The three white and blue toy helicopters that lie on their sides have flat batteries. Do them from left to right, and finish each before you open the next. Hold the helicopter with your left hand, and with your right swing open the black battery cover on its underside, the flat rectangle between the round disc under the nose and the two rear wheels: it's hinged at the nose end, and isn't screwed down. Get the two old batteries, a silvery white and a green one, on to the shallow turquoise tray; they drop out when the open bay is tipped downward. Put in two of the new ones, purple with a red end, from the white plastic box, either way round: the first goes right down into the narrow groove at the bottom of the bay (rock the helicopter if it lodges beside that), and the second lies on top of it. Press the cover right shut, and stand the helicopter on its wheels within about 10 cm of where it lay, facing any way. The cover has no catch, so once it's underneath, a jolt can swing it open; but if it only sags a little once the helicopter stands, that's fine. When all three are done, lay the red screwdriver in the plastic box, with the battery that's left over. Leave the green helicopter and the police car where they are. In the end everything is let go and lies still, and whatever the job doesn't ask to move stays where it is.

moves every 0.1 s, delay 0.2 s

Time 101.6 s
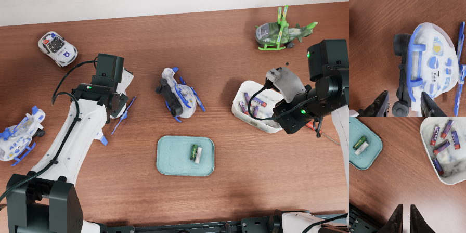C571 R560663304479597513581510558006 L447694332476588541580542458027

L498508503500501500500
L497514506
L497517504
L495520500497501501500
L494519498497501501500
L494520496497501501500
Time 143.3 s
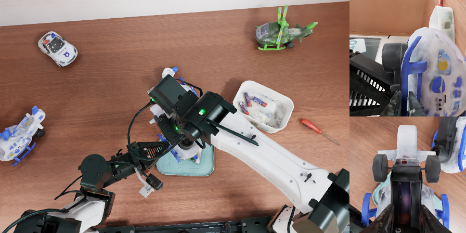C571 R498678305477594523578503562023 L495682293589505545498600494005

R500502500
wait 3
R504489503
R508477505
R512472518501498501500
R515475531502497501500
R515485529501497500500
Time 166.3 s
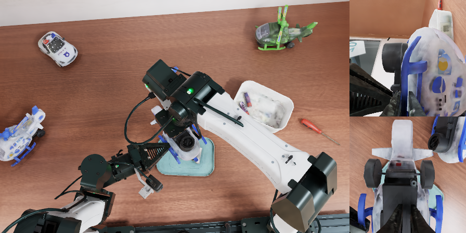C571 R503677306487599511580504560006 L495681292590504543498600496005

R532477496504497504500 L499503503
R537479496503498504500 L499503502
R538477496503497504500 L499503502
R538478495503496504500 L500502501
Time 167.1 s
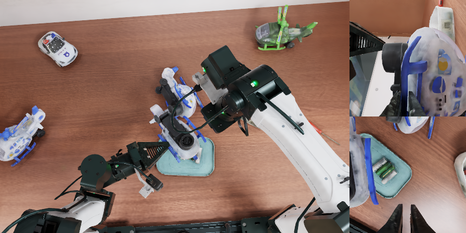C571 R529671307487598512582504558006 L495682293589504545498600495005

R536481495504494504500 L488490513487492489495
R536482495504494504500 L488488513488491487495
R535482495504494504500 L488487513488491486495
R536482495504494504500 L487489513487491486495
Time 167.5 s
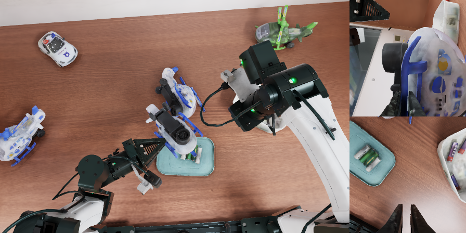C571 R544669307486598512582505557006 L492679296586501551507599486005

R535482495504494504500 L486492513485491485495
R534483495505494503500 L486491512486492485495
R519484496505493503500 L484491513485491483495
R505484497506493503500 L482490515483490481495
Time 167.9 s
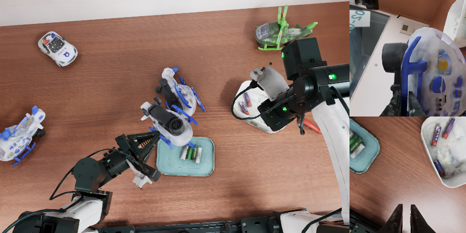C571 R558667306486598510583506556006 L488675300581496559521595477005

R495485498506494503500 L481489516483488479495
R494485498506496503500 L480489516483488477495
R495485498505498503500 L478487516485487476495
R495485497505498503500 L477488516484487476495
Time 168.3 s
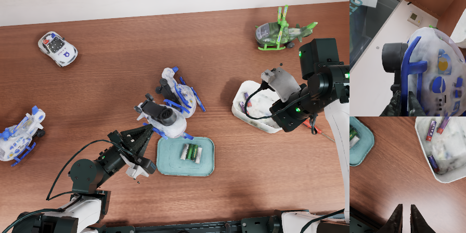C571 R561667306485598510580507560006 L483673304574493567540585466005

R496487499505499502500 L476492516484487475495
R497489501504499501500 L476491515485487475495
R498493502 L475492515486487474495
R499496502 L475493514487487474495
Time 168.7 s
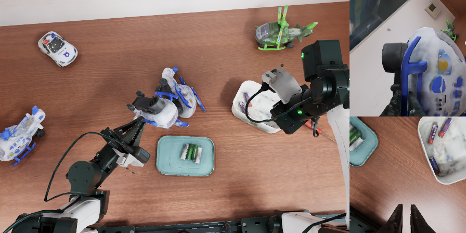C571 R560664305483598513579506561006 L477670309562488577561569461005

L474494514488487474495
L474495513488487473495
L473497513489487473495
L473498512489487473495
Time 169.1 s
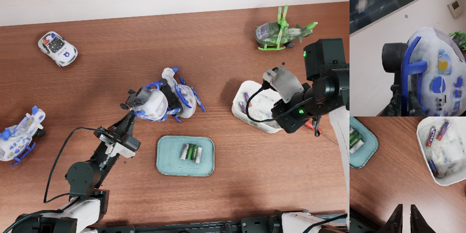C571 R560663305482597514579505561006 L470669313548486587581546463005

L473500512490487473495
L473501511490487473495
L473503511490487472495
L474503510491487472495
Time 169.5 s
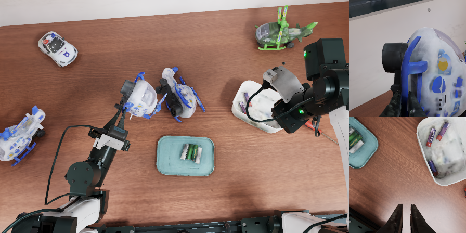C571 R560663305482597514579505561006 L464670316535486593592525469005

L474504510492487471495
L474505510493487471495
L475506510494488471495
L475505509495488471495
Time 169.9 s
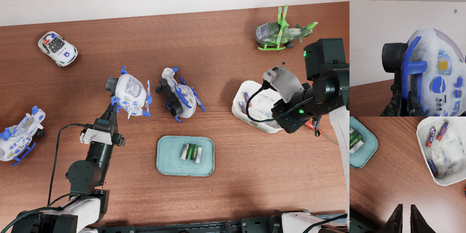C571 R560663305482597514579505561006 L457672318519489598598498481005

L476504509496488471495
L477504509497487472495
L476507509497487472495
L476509508497487471495
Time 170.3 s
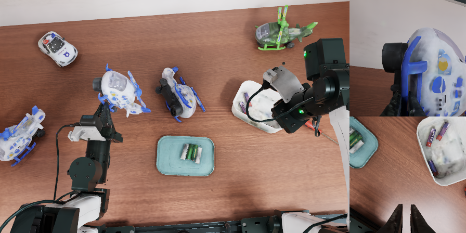C571 R560663305482597514579505561006 L450675320504493600596473494005

L477510507498487471495
L478510507499487471495
L478511507499486472495
L478512507499486472495
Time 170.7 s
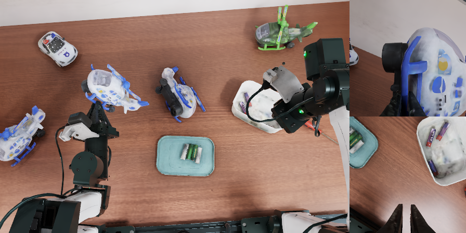C571 R560663305482597514579505561006 L443681322488501599585448510005

L478512506501485472495
L478512506502485471495
L478514506501485471495
L478514505502485472495
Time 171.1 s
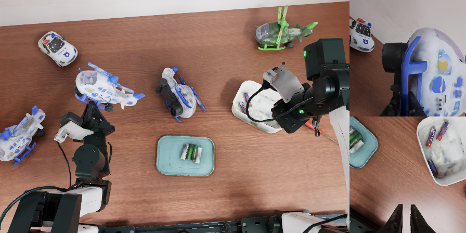C571 R560663305482597514579505561006 L438686324475510596567430524005

L478513506503484472495
L479515506503484472495
L479516505504484472495
L480515505505483473495
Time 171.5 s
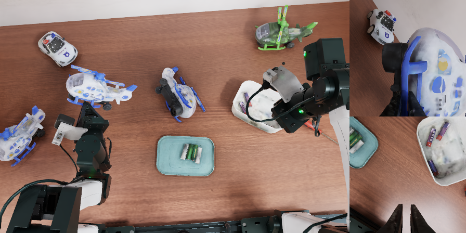C571 R560663305482597514579505561006 L433692325466519592547418534005

L480516505505483473495
L480516504505483473495
L480516504505483473495
L481516504506482474495
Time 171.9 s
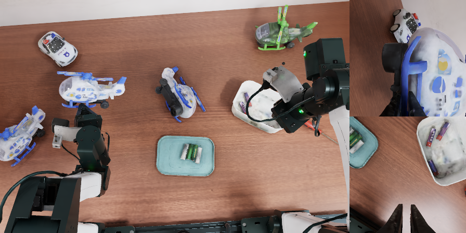C571 R560663305482597514579505561006 L427699326458529586520411540005

L486517504506486479495
L490516503506489485495
L492516501504492490495
L494509502504494493495
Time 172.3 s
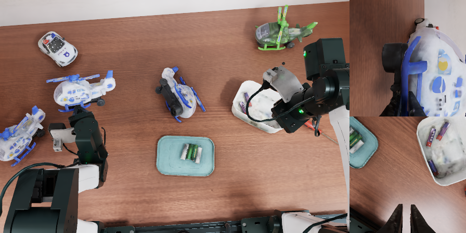C571 R560663305482597514579505561006 L424706326454538580495409541005

L494506502504495496495
L495505503504496498495
L495507502503497498495
L495507500502497499495
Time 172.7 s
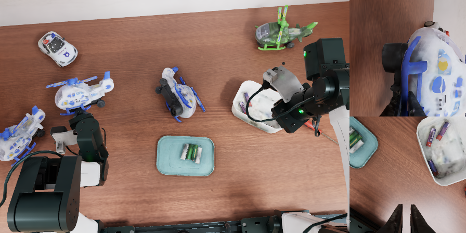C571 R560663305482597514579505561006 L423709326453539580490408539005

L496506500502497499495
L497508500502497499495
L496507499501497499495
L496505499501497499495
